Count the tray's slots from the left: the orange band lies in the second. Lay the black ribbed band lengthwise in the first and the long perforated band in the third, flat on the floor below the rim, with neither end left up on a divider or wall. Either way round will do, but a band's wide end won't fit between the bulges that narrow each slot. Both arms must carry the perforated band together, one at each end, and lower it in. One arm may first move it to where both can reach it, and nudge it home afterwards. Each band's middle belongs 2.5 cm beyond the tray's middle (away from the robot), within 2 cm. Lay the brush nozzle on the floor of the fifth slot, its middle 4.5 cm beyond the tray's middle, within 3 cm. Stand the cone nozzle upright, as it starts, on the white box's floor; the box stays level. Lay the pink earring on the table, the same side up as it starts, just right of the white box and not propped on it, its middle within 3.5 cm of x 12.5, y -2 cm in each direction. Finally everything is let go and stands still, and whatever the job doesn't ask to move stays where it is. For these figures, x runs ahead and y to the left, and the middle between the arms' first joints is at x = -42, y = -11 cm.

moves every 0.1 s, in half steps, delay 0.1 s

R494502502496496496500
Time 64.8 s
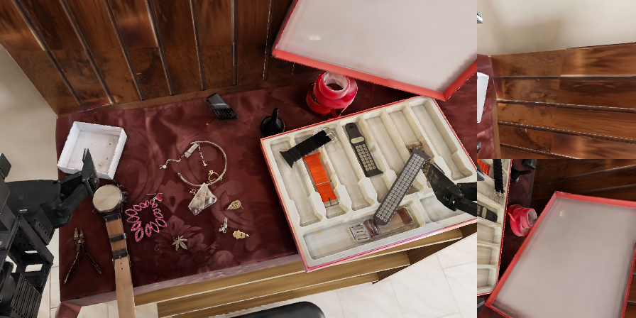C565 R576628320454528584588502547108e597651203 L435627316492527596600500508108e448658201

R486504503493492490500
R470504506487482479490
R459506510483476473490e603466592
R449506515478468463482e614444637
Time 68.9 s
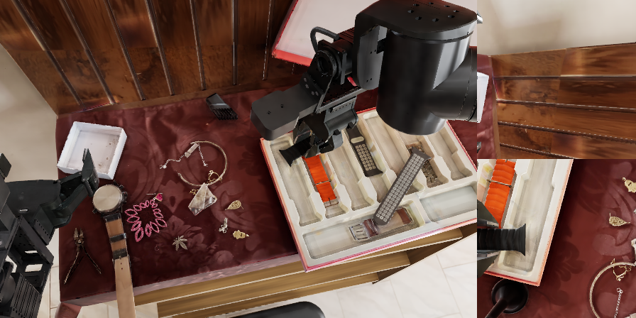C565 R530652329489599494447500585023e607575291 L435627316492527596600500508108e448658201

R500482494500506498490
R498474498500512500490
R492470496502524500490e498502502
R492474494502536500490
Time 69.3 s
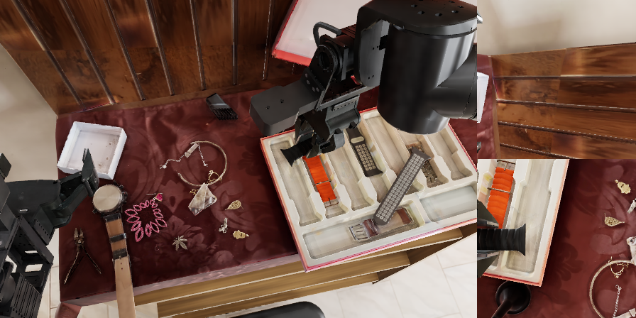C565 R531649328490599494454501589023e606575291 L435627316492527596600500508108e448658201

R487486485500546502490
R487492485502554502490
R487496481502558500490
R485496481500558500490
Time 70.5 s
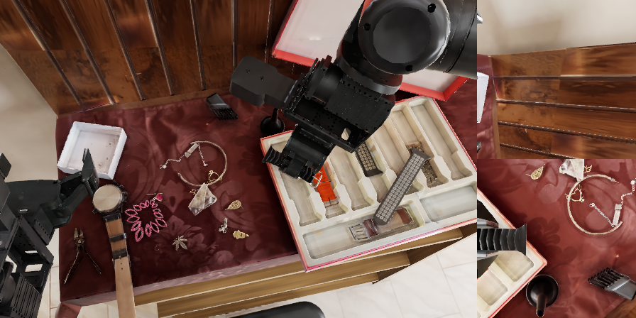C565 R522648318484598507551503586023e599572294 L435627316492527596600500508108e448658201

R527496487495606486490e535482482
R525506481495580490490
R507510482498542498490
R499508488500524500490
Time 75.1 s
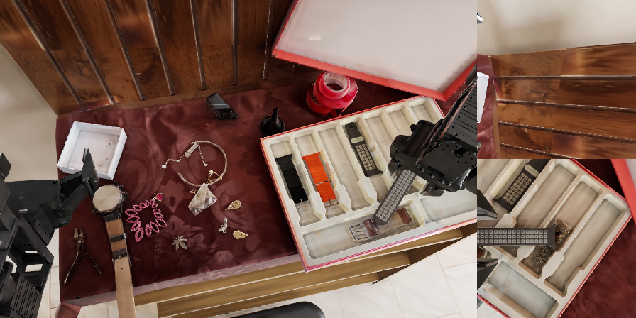C565 R567642311509599511581500441042e637578263 L435627316492527596600500508108e448658201

hold
R500510500496500504500
R498522502494500506500
R500538504490500507496
R498546502485500509500 Le478496493
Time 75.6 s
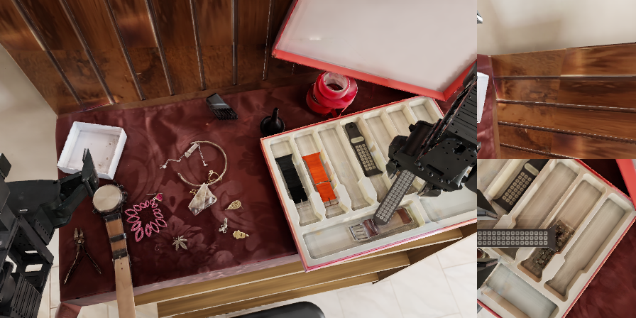C565 R567645311505599508581500441041e637579263 L435627316492527596600500508108e448658201

R502536500490502505500 Le472494490
R502522500 L492502500
R500510498
R500506500
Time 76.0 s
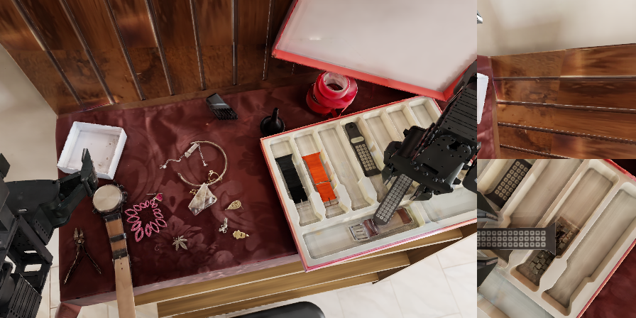C565 R567651311502600503581500441038e636580264 L435627316492527596600500508108e445657200

R500504500500500500470 Le467492488
R500504500500500500470 Le461490486
R498504502500500502479 L490504497
R498502500500500502486
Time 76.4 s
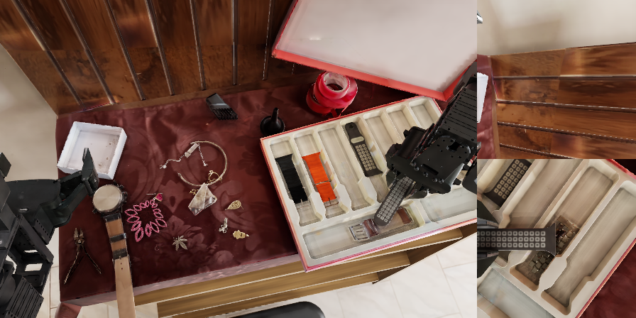C565 R567651311503600503581499441023e636580264 L435627316492527596600500508108e442656199

R498502500500500500486
R498502500500500500486
R498494500 L504500498498504506500
R500488498 L512504495495508512500
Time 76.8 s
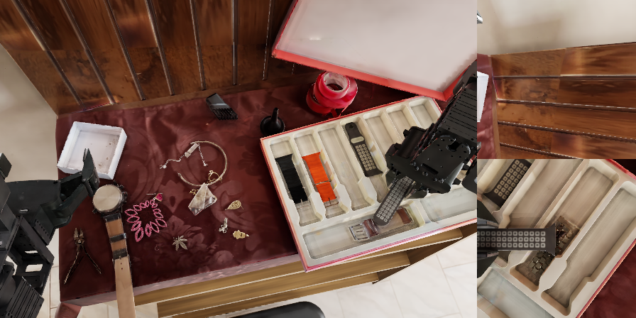C565 R567651311503600503581499441023e636580264 L435628315493527596600501508108e440656198

R492476498500494500490 L529506492491516522489
R486468497502490500490 L541506486488522531489
R468470494502480502490 L553504483486528541480e397452516
R453474487500470502490 L561508479481534549486e390438538
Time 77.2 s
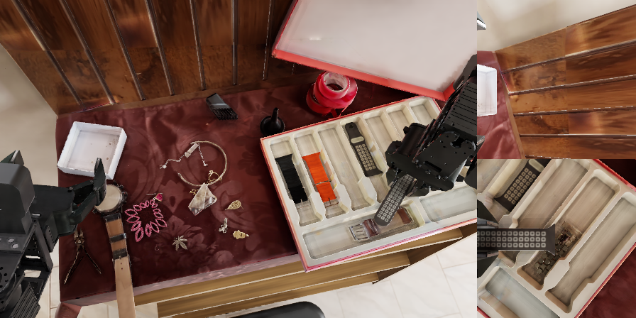C565 R565647310502600503584499445023e636579265 L441630313499534594598518495097e429651199

R437484482500458500490 L559508479481534553479
R427492480502450500490 L565506480481536551486
R421498478502448500490e457500554 L567504480481538551479e394374602
R421500480500448500490e451502555 L553502483481534555486e397334616
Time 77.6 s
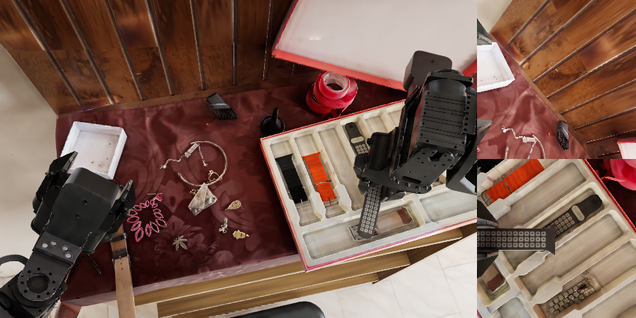C565 R552645306501600503597500474023e630576272 L455633308507549587582547467075e410636211

R425506478498452500490 L551506481479536559479e426314634
R431508480500456500490 L551508477478538565486e462306646
R449514485500466500490 L547508479480540565483e494312636
R463520490500476500490 L549508479480544565489e523318625
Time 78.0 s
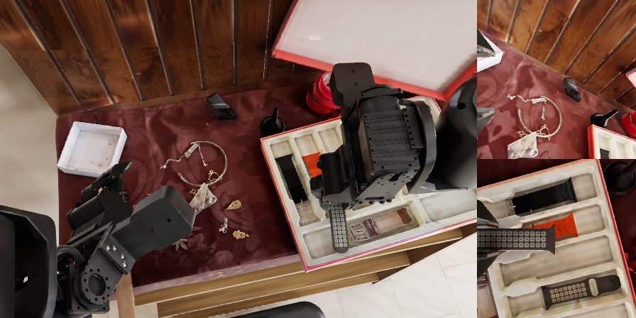C565 R537646302500600503600500508023e620576282 L467635304510562578553563443052e400609232

R480524497500488500490 L551508479483550559490e536334600
R492524498 L549506479487554551494e542360568
R500518498 L549504477490554539500
R500514498 L554510473488556533500
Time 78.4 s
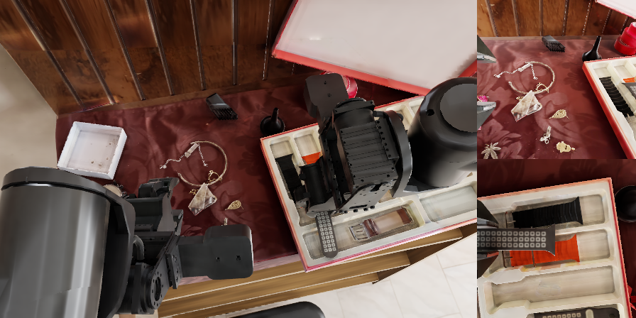C565 R534650301500600504599500516023e616577285 L479637300511574566505566425041e406580250

R500508500500500500515 L560514465486560533500e532370504
R500504500500500500515e498486500 L558516463486564535500e544352498
R498500500500500500512e496484500 L542516470488558535500
L539516476488554533500
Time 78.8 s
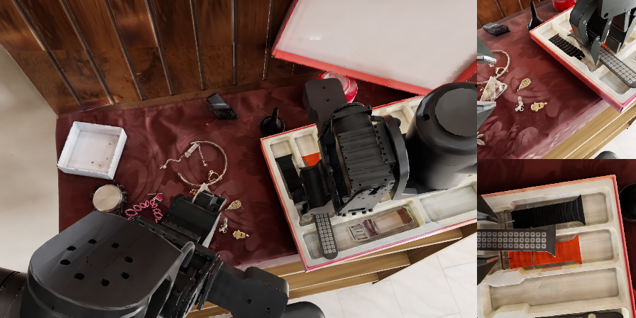C565 R534652301500600503599500516035e616577285 L493639294520583552458556428041e413559252

R500492502 L545514481488552531500
R500486502 L547514483488552531500
R497478518504500502500 L553512487488546529500
R494474532508500502500 L559510491490542528500
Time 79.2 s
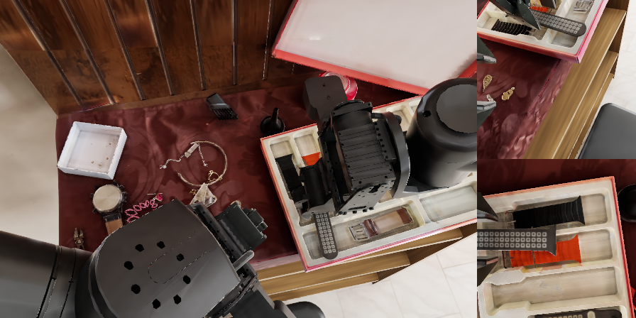C565 R534650301500600503599500516037e616575285 L504642289518591536422536449041e427544254

R491480548510500503500 L572508498493536526500
R491486556512500503500 L578508500495528524500e582516545
R491492546510500501500 L588506503497524522500e580534547
R494494530 L592510499493522520500
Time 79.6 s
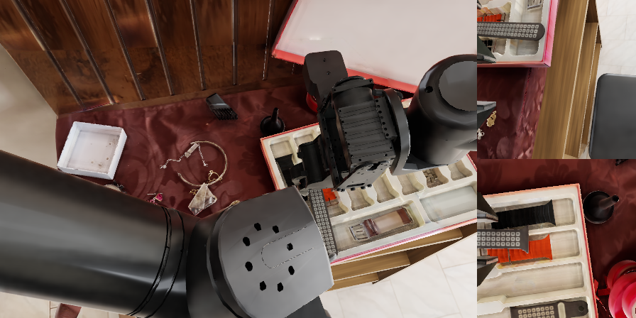C565 R532647310499599510599500516037e614574286 L518644288506596529406515470041e444543261

R495496514 L582506501495518516500
R498498506 L568504504497514514500e517626559
L550508495494508506500
Re498486498 L541512486490504499500
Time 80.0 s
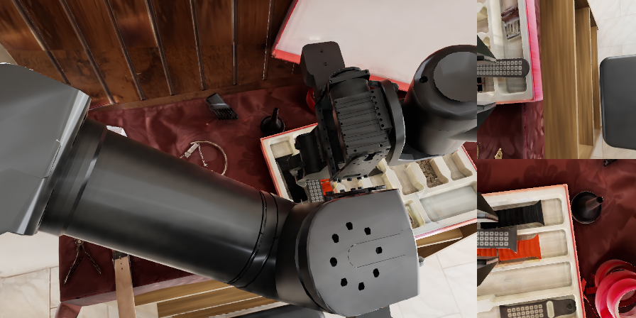C565 R532646313499599511599499516037e613573287 L532645290495596529402501482041e455557270

Re498486498 L520504493e495572516
L511508489492500496500
L502502496
hold
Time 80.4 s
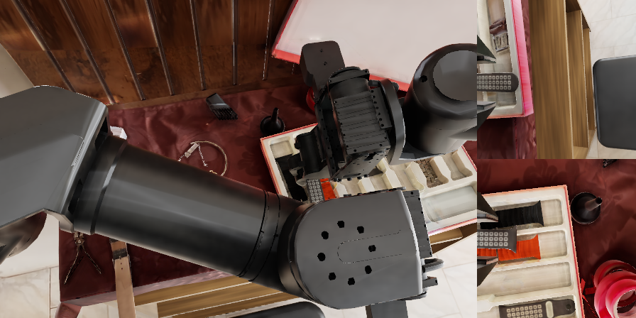C565 R532646313499599512599499516037e613572287 L535646289496596526401500484041e455571274

hold
hold
hold
hold
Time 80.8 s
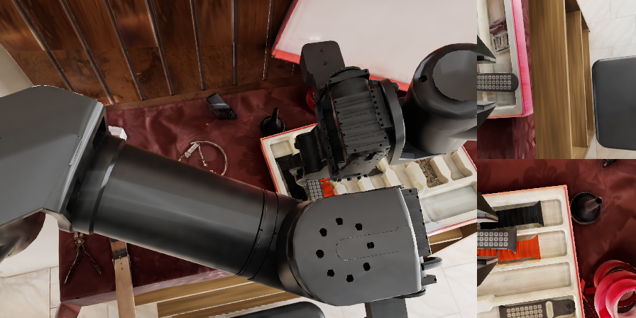C565 R532646313499599512599499516037e613572287 L535646288496597526401500484041e454571274

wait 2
R500506500 L500506500
R500514500502502502500 L500514500
R500524500 L498524500
R502530496 L498528498e500536504
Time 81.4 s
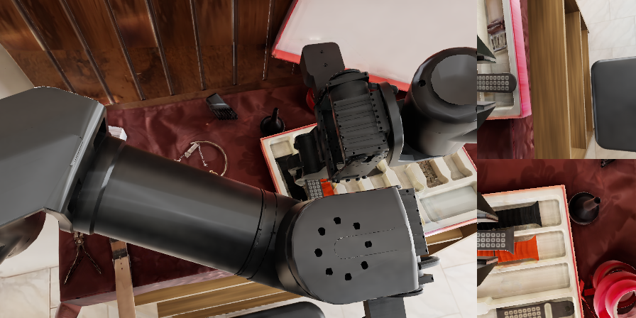C565 R531648313498599513599500516037e613572287 L536648289497597525401501484041e454572274

R502522496 L500522498500502502495e498540504
R502514496 L500516496498500500495
R500508498 L500506500
R500506498 L500504500
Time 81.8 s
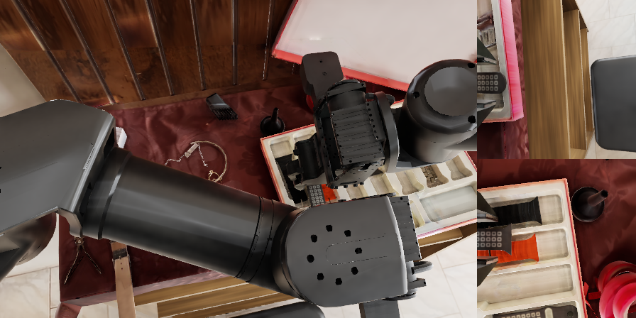C565 R532651313498599513599500515037e613574287 L535651288496597525401500484037e454578275

R500504498500500500471 L500504500500500500471e498520502
R500504500500500500471 L500504500500500502471e496524502
R500502498498500500481 L500504498498500500481
R500502498498500500485 L500502498500500500486
